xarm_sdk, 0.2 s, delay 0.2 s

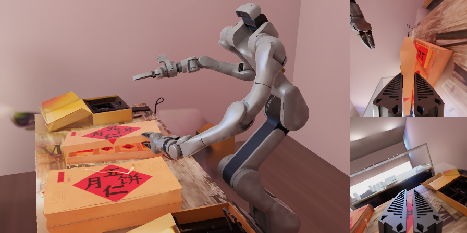R 431 -500 355, 96 -18 -20, -24 -89 -38, 21. L 475 -197 109, 24 -95 -19, -7 17 -98, 38. Base. Camera 983 1627 919, -33 -88 -34, -94 35 0
right.set_servo_cartesian([431.5, -499.7, 354.9, -118.2, -64.7, -74.6])
right.set_gripper_position(148)
left.set_servo_cartesian([475.4, -197.1, 108.9, -100.7, -1.6, -165.7])
left.set_gripper_position(267)
base.move(0.0, 0.0, 0.0)

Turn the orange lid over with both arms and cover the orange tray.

right.set_servo_cartesian([431.6, -499.4, 355.0, -118.2, -64.7, -74.6])
right.set_gripper_position(156)
left.set_servo_cartesian([463.2, -189.8, 106.1, -100.3, -1.6, -164.3])
left.set_gripper_position(0)
